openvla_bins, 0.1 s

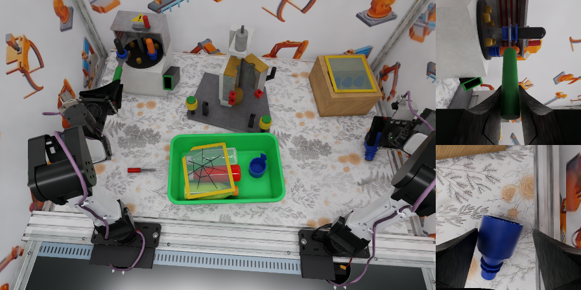R 560 -26 926, 9 -32 94, 99 10 -6, 75. L -318 -189 835, 5 -90 44, 1 -44 -90, 20. Camera 850, 1 -47 -88

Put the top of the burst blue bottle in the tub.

127 129 130 128 127 128 204 128 128 128 128 128 128 10
